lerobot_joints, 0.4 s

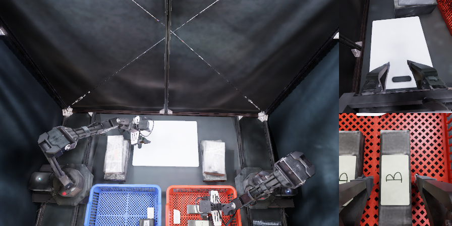R joints 33 -6 63 -77 16 104, -107 -190 27, -2 53 -85, 100 2 0, 52. L joints 48 13 30 -66 34 100, 253 90 74, -1 -70 -72, -100 1 1, 52. Camera -211 -1 1255, 46 -2 -89, 1 -100 3
{"right_j1.pos": 32.5, "right_j2.pos": -6.2, "right_j3.pos": 62.9, "right_j4.pos": -77.5, "right_j5.pos": 16.0, "right_j6.pos": 104.2, "right_grip.pos": 87, "left_j1.pos": 48.2, "left_j2.pos": 12.5, "left_j3.pos": 29.8, "left_j4.pos": -66.0, "left_j5.pos": 33.6, "left_j6.pos": 99.8, "left_grip.pos": 87}

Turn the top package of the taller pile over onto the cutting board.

{"right_j1.pos": 32.8, "right_j2.pos": -12.4, "right_j3.pos": 61.2, "right_j4.pos": -56.0, "right_j5.pos": 19.7, "right_j6.pos": 81.8, "right_grip.pos": 88, "left_j1.pos": 49.8, "left_j2.pos": 9.0, "left_j3.pos": 30.7, "left_j4.pos": -62.5, "left_j5.pos": 35.5, "left_j6.pos": 96.6, "left_grip.pos": 63}
